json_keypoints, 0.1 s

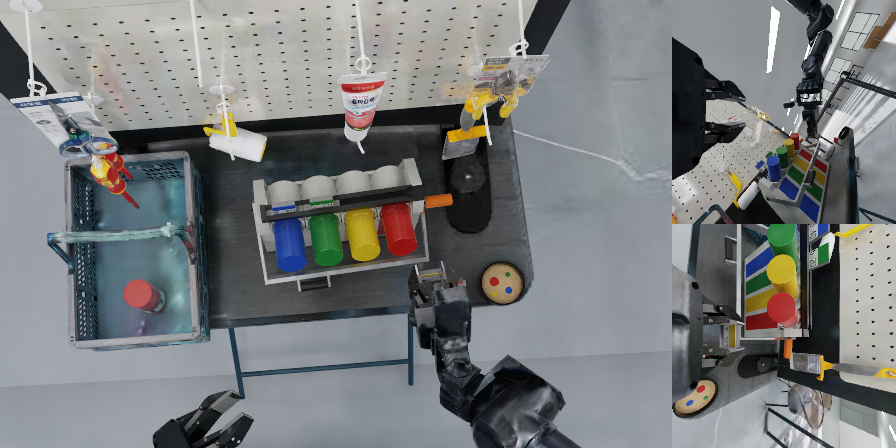R 529 -150 138, 86 9 -51, 11 -99 0, 34. L 328 145 262, 56 -78 26, 78 41 -46, 35. Camera 280 4 1603, 22 -1 -97, -4 -100 0
{"right": {"points": [426.2, -161.4, 199.6, 526.0, -123.6, 138.5, 531.8, -177.0, 138.4]}, "left": {"points": [260.4, 239.5, 230.9, 349.7, 156.7, 248.7, 306.6, 134.0, 274.3]}}

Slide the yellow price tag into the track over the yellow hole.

{"right": {"points": [435.1, -190.2, 241.5, 536.9, -169.4, 180.7, 539.0, -189.3, 180.7]}, "left": {"points": [260.3, 239.2, 230.6, 350.1, 156.7, 248.3, 306.4, 133.6, 274.2]}}
